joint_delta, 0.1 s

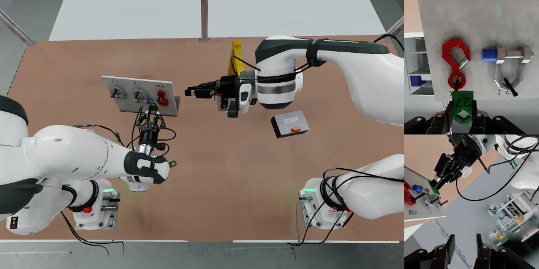R joints 31 -4 24 -129 121 144 88, 324 67 378, 6 97 -24, -73 20 65, 34. L joints -90 13 15 -163 110 92 5, 355 246 192, 100 -7 5, 7 100 2, 28. Camera -53 19 935, 36 1 -93, -1 -100 -1

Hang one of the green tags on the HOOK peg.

R500500500500500500500501 L509533510523541509474472
